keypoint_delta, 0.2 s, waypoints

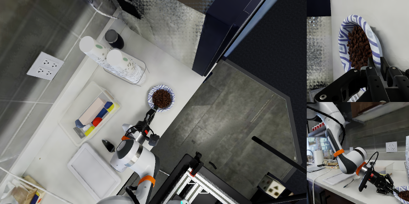R -129 729 5, 42 53 74, -27 85 -46, 16. Camera 758, -19 98 6, 98 19 0

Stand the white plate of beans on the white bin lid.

R504506506501494502499503499
